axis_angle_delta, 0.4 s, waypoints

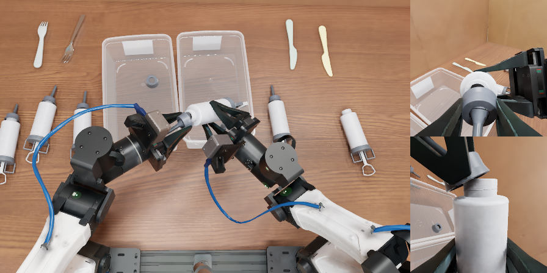R 298 -6 227, 72 69 0, 42 -44 79, 43. L 263 53 258, 56 -81 -15, -82 -57 0, 32. Camera 22 35 892, 32 -4 -95, -1 -100 4

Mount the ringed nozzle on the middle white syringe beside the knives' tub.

right position: -0.7 0.5 -1.2; rotation: -0.26 0.63 0.73 2.4; gripper: 3.6
left position: 0.0 0.0 -0.3; rotation: 0.06 0.64 -0.76 0.8; gripper: 2.4
